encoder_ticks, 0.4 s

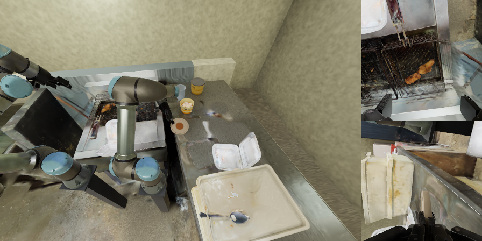R joints 83 -55 89 -59 -128 76, 405 -329 119, -80 -51 -32, 27 17 -95, 6. L joints 72 -127 111 -103 -81 -15, 372 311 434, 50 1 -87, -2 100 0, 87. Camera -270 -431 898, 67 4 -74, 6 -100 0
2987,1427,3064,1382,596,2909,6,2871,601,3313,876,1124,1873,87

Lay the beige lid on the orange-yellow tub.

3004,1494,2940,1452,516,2887,0,2871,601,3313,876,1124,1873,87
